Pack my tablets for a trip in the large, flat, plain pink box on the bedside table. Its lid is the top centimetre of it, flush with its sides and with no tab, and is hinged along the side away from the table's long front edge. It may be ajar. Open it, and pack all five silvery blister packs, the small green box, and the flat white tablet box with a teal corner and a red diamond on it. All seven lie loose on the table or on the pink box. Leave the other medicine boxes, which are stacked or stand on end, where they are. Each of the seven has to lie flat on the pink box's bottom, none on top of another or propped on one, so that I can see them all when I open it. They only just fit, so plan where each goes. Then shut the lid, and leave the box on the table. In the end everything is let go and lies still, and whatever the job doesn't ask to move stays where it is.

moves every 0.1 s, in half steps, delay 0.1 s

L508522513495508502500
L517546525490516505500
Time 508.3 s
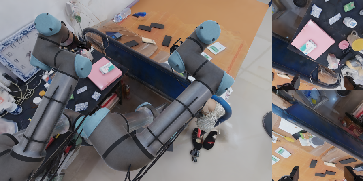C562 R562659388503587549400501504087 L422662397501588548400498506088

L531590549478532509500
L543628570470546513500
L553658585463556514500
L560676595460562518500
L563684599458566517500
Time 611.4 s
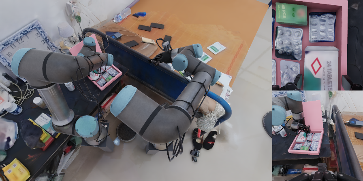C562 R522698406430564530552518583001 L414759420487598487432481430081

L503480503
L506460506
L517420523506500496507
L526388539510500491507
L539366558516498484507
L547352572523498478507
L544368569523498478500
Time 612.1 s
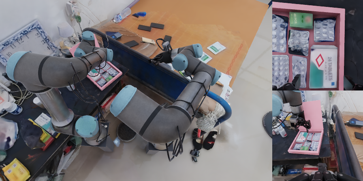C562 R522698406430564530552518583001 L417747424490599490431486429087

L537386562520498480500
L527422544514500486500
L516452527510500491500
L509474516506500496500
L504488508
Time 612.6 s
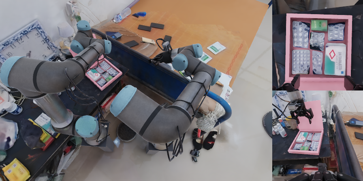C562 R522698406430564530552518583001 L422732433499600499431499428088

L502494505
L501496503
hold
hold
hold
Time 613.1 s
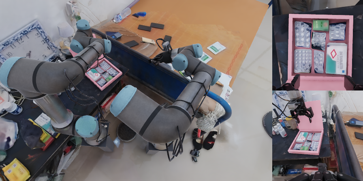C562 R522698406430564530552518583001 L422731433500600500431500427088

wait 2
L496476505
L490452509
L481402519
L469360527
L463330533
L457314538
L438334554
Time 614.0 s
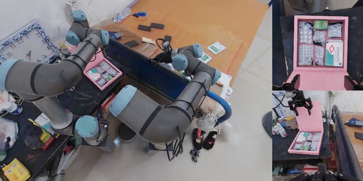C562 R522698406430564530552518583001 L419715437500600500431500427088

L420358569
L394404594
L373442614
L384494605
L400534590
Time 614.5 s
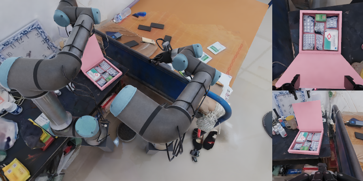C562 R522698406430564530552518583001 L405695450500600501431500427088

L433576557
L461606531
L502596494
L535578461
L572546430
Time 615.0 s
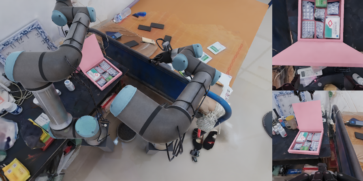C562 R522698406430564530552518583001 L398705457500600501431500427088

L597518405
L614510388
L624510378
L627524375
L627538375
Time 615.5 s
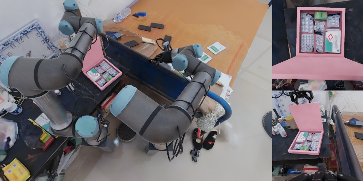C562 R522698406430564530552518583001 L414709441500600501431500427088

L624558378
L619574381
L612594389
L606608393
L594624404
